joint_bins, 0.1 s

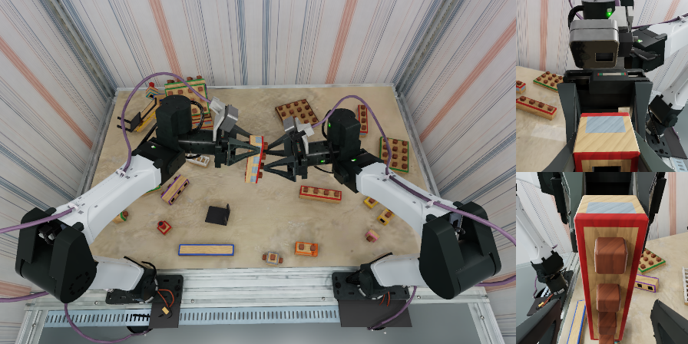R joints 24 80 48 14 -69 -1, 253 -29 262, -5 99 -10, 96 3 -26, 59. L joints -27 81 59 6 63 -2, 265 0 303, -2 -99 -13, -96 -2 27, 31. Camera -113 -6 845, 49 0 -87, -2 -100 -1

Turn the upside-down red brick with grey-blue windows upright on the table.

130 129 128 131 131 130 165 128 128 128 128 128 128 0
